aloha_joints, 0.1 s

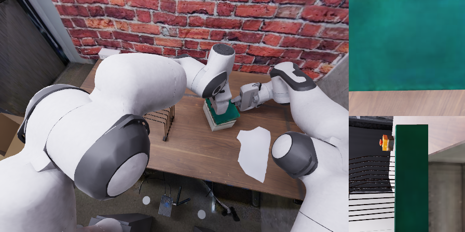R joints -18 68 11 -56 47 77 3, 665 -201 120, -37 88 -29, 13 -27 -96, 14. L joints -18 33 -11 -95 6 130 78, 607 -80 183, 3 -5 -100, -90 -43 0, 36. Camera 146 4 791, 50 9 -86, 19 -98 0
[-0.321, 0.583, -0.198, -1.658, 0.101, 2.273, 1.366, 0.46, -0.312, 1.188, 0.194, -0.980, 0.815, 1.338, 0.046, 0.18]

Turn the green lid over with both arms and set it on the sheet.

[-0.251, 0.501, -0.244, -1.724, -0.027, 2.258, 1.396, 0.79, -0.329, 1.233, 0.220, -0.896, 0.848, 1.239, 0.105, 0.11]
